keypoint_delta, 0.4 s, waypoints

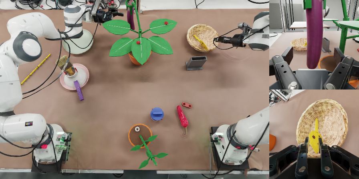R 539 927 693, -58 64 50, 80 55 22, 24. L -87 815 763, 98 0 -17, -17 0 -98, 75. Camera 1053, -1 94 35, 100 1 0

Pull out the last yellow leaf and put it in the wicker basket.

R375430460545570447563543467 L500499500501501505499501496
